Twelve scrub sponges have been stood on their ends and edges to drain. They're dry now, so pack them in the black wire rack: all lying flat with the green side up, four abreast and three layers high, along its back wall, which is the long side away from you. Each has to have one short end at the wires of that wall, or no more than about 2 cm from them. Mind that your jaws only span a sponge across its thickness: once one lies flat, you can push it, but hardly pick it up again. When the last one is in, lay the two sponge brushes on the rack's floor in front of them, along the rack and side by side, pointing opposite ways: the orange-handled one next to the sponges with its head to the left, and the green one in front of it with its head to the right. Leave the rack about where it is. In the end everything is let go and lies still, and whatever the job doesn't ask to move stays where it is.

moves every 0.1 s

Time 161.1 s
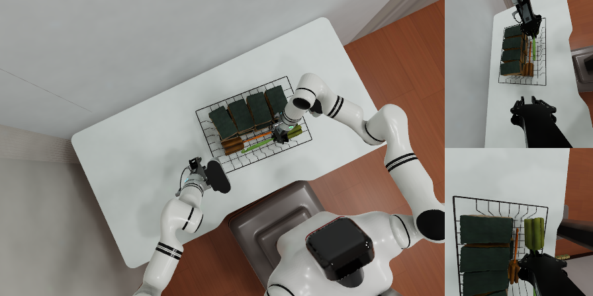C585 R546779284490596474543481412006e601698282 L481758262505592540542534416026e457666182

R494503495498498500494
R495502497
R498501498
hold
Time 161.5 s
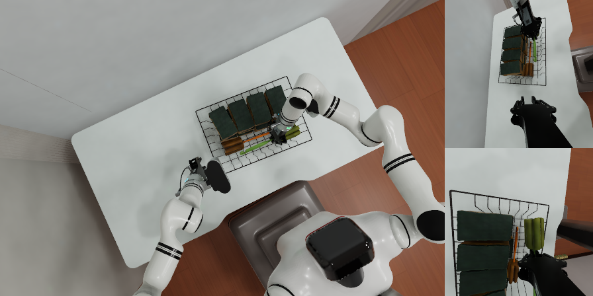C585 R545779283490596473544480412006e598698281 L481758262505592540542534416026e457666182

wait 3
R501512500
R501525500
R503529499
R502526498
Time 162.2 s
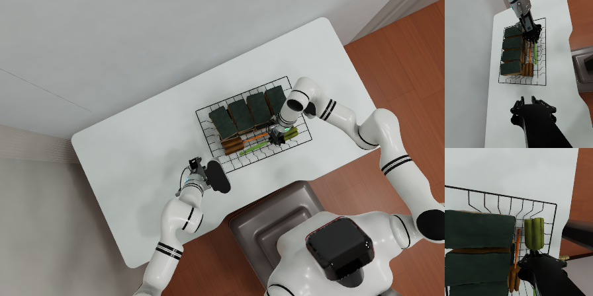C585 R545788283490596473544480412006e597701279 L481758262505592540542534416026e457666182

R501522499
R501520499
R501516499
R500513500
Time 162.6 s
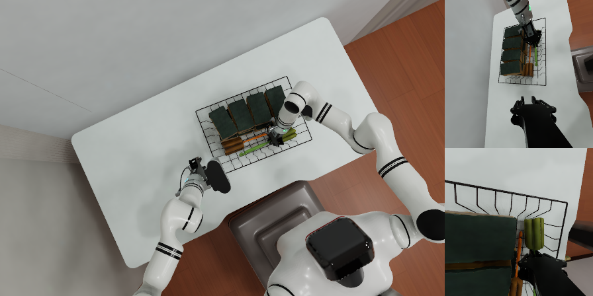C585 R545796283490596473544480412006e595704277 L481758262505592540542534416026e457666182

R500508500500500500520
R500502500500500500520
R500500500500500500516
hold
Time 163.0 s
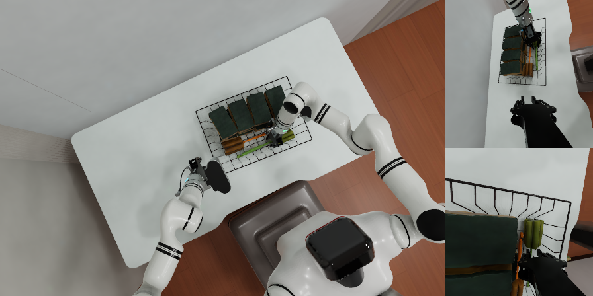C585 R545797283490596473544480412025e594704276 L481758262505592540542534416026e457666182

hold
hold
hold
R502489503
R503478506
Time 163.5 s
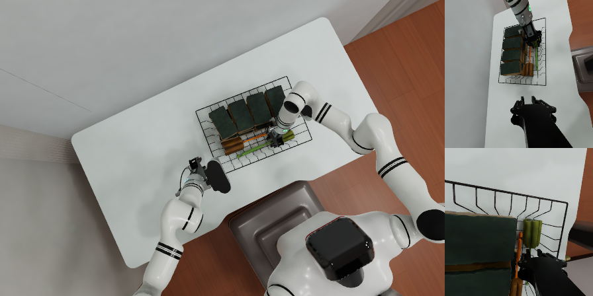C585 R545794283490596473544479413025e595703277 L481758262505592540542534416026e457666182

R503470509
R504468509
R505465509
R508463509
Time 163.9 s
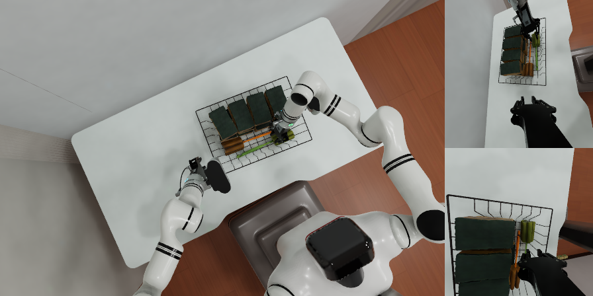C585 R547781286490596472544479412025e600698281 L481758262505592540542534416026e457666182

R514461511
R519461512
R528466514
R535470516
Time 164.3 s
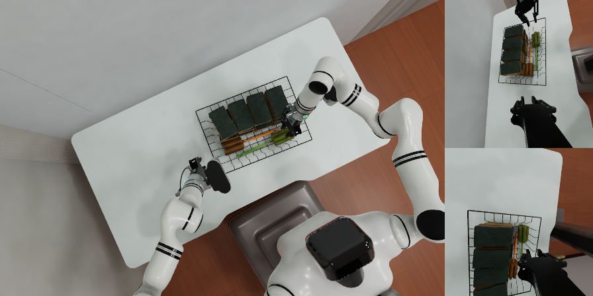C585 R556766290490596472545480413025e608693285 L481758262505592540542534416026e457666182

R538479516
R535486514
R532490512
R520493508
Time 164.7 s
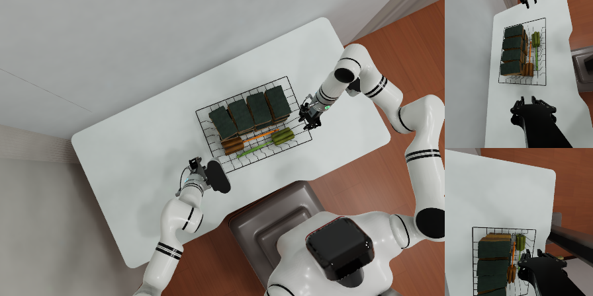C585 R569760295490596473544480412025e618690287 L481758262505592540542534416026e457666182

R517496507
R516497506
R518498506
R514499505
